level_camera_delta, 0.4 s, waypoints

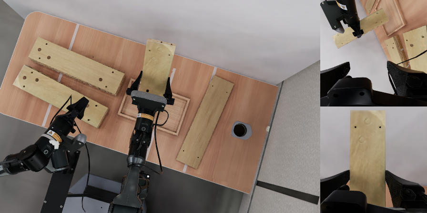R -17 1258 263, 21 19 96, 97 4 -22, 91. L -261 1191 152, 44 51 74, -52 82 -25, 99. Camera 1521, 0 99 13, 100 0 0

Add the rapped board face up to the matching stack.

R386412443489466543459 L468436461524527474501
